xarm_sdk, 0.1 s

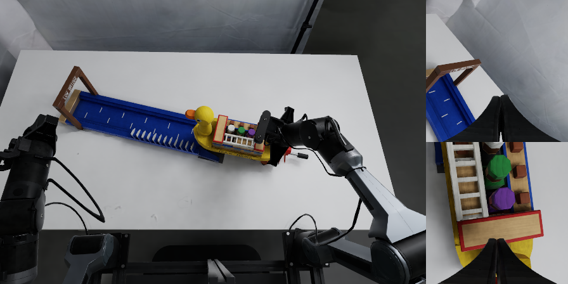R 291 -176 166, 33 26 -91, 91 -34 23, 0. L 246 349 356, 93 22 -31, 37 -65 67, 0. Camera -6 2 851, 38 -2 -92, -1 -100 2
right.set_servo_cartesian([291.2, -175.6, 165.6, 165.7, -20.5, 74.5])
right.set_gripper_position(0)
left.set_servo_cartesian([246.0, 348.6, 355.6, 114.7, -42.7, 85.8])
left.set_gripper_position(0)

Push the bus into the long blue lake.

right.set_servo_cartesian([302.0, -172.3, 170.3, 172.2, -27.2, 61.8])
right.set_gripper_position(3)
left.set_servo_cartesian([245.8, 348.7, 355.7, 114.7, -42.8, 85.8])
left.set_gripper_position(1)
